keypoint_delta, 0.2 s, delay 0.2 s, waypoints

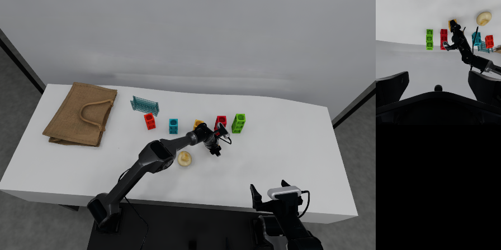R 281 758 207, -12 49 86, -99 -1 -14, 100. L 152 1074 496, 29 94 16, -48 0 88, 44. Camera 1101, 1 86 50, 100 -2 0

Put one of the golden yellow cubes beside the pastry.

L502502498506499489494499511
